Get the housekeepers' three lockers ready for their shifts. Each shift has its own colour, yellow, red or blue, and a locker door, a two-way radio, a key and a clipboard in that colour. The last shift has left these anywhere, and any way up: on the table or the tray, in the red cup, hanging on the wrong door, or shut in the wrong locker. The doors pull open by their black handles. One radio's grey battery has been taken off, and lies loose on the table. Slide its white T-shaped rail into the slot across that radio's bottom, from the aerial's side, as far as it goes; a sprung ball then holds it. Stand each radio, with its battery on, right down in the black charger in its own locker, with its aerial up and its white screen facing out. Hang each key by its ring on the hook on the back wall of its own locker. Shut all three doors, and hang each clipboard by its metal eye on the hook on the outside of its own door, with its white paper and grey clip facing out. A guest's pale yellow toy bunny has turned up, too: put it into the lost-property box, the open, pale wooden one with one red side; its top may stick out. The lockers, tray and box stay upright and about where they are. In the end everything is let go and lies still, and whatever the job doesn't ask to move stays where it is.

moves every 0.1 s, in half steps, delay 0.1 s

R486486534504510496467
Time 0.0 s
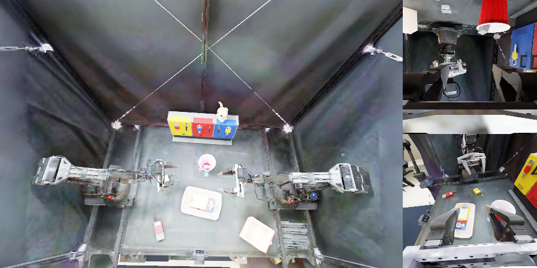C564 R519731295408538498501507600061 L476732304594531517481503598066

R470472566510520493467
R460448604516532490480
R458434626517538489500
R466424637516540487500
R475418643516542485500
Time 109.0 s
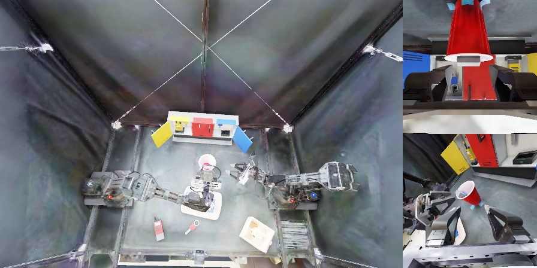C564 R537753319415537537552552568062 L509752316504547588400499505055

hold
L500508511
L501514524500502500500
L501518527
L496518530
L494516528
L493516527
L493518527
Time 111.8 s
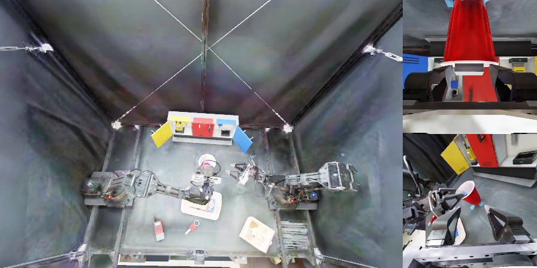C564 R537753319415537537552552568062 L509756324505547588400500506056

L500502497500502500460
L501498496500502500460
L501500499500502500461
L501500496500502500461
L501498499501500499461
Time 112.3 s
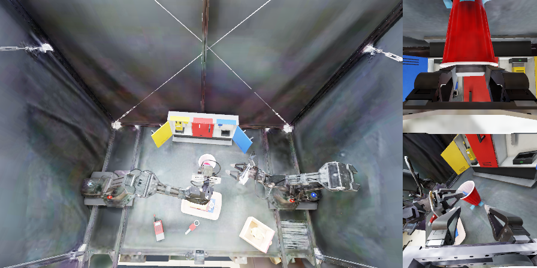C564 R537753319415537537552552568062 L509757324505547588400499506040

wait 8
L500488500
L500474503
L500462506
L501446507
R491504503482506504500 L501416507
R482504504463512505500 L506390506
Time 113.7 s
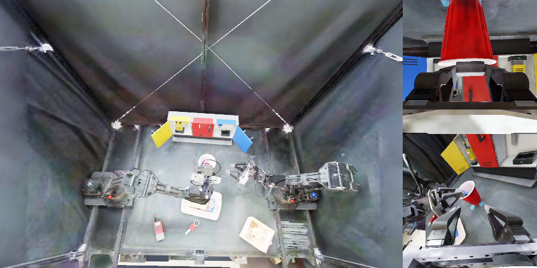C564 R536754319415539535552557563062 L508752324503547588400495506040

R467500507443518508500 L507372504500500492490
R459498512431524509500 L507366504500500492490
R452490514426528511500 L504358501499500490490
R450486512425528509500 L501352499499498490490
R448476510426530508500 L476386507483480474490
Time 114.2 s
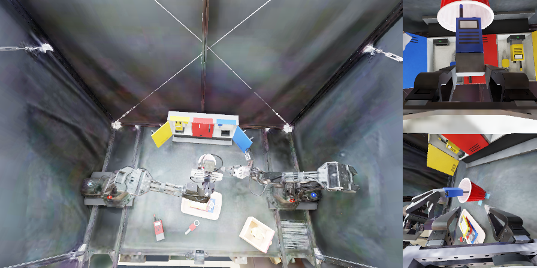C564 R529755319418550528555582516062 L509731324503548588400495506040

R448470510426532505500 L452428519468464462490
R445458507425534507500 L438458525461452454490
R443452508425536507500 L432472531458446454490
R441440508426538505500 L429478522459444456490
R439434507426540505500 L429482514459444459490
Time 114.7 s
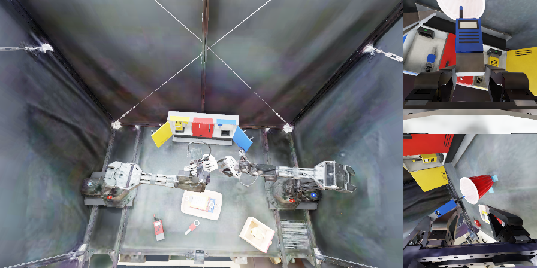C564 R518749318422561517547573451062 L496726326493571570407522469040

R436424504432538502500 L429480502459444462490
R434418501434540501500 L434480498461442463490
R428406495434542501500 L435478491461440466490
R425402490435542502500 L438478485461440466490
R421396477438538502500 L439476478461438469490
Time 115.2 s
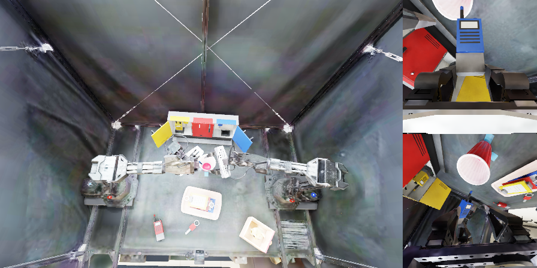C564 R503734317427568508520533408062 L482725322489591541440527424040

R420396467439536504500 L444472474459438470490
R425424467456524504500 L446470469459440473490
R435450474470516504500 L449466466459440476490
R461470486484508504500 L458468469465446481490
R483478491493504504500 L463470471468454484490
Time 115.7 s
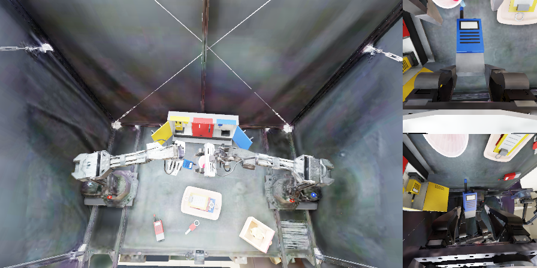C564 R489723311428570501501502400062 L470720313497600506491506401040

R494476497 L479480484480474491490
R496478499 L490488496490490496490
R497478497 L497494500
R497478497 L499494504
R499480499 L499494504
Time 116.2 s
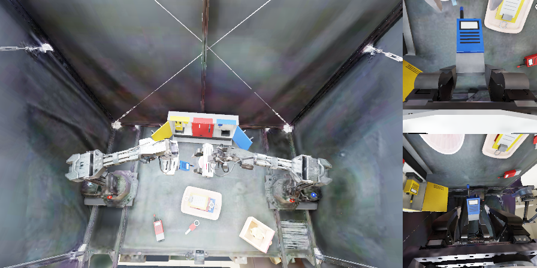C564 R488722311428569501500502400062 L468718311499600499498499400040

R500486497 L500494506
R500490497 L501496504
R500492500 L500496503
R500494500 L500496503
L500496500
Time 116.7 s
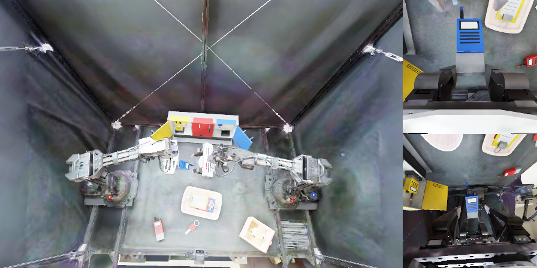C564 R488720311427568501500502400062 L468718312499600499499499400040

hold
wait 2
R484512501504500501500
R475522503506498503500
R470530501506498503500
R473532501
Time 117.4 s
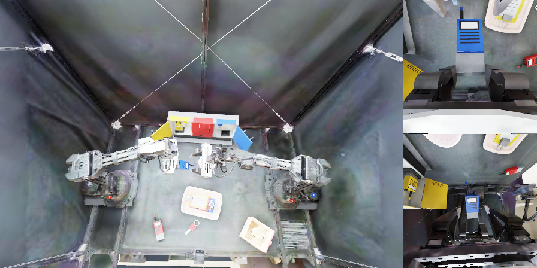C564 R485722311425567502500503400062 L468718312499600499499499400040

R476530501506500500500
R480528503
R482524501
R486518503
R487520501
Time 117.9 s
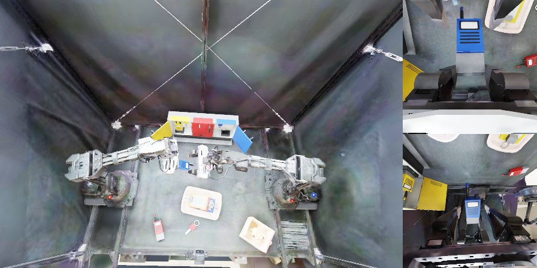C564 R481725311425566504500506400062 L468718312499600499499499400040

R487520501
R486522503
R490518501
R493514501
R496510501
